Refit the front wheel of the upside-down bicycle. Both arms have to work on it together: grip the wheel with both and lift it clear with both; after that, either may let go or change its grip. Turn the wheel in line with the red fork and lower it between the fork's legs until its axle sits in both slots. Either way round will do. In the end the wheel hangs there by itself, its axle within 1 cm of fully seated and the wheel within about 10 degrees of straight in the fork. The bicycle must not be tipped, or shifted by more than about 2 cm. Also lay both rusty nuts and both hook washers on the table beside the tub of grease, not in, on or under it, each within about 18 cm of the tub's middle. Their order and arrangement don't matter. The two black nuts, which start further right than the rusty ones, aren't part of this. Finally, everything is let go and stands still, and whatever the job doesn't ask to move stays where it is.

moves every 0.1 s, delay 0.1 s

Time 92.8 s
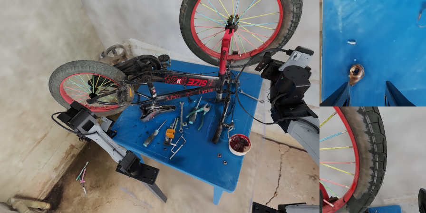C551 R586615380537495593590526466097 L382731387529581552586502449036

L497498505505500495500
L496499504505500495500
L496499504504500495500
L498497504504500495500
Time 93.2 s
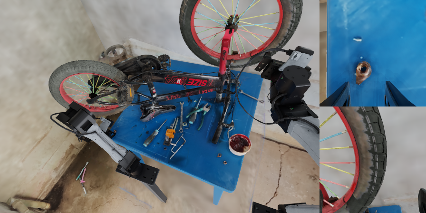C551 R586615380537495593590526466097 L379732387529580552586503448036

L500495504504500495500
L503494503504500495500
L504494503504500495500
L504494503504500495500
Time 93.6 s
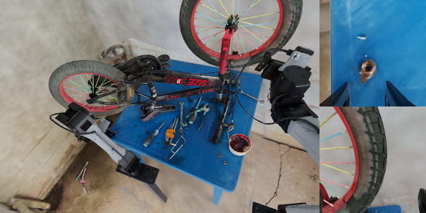C551 R586615380537495593590526466097 L379733387529580553585503448036

L504494503504499494500
L503495502503499495500
L502497502502500497500
L502498501
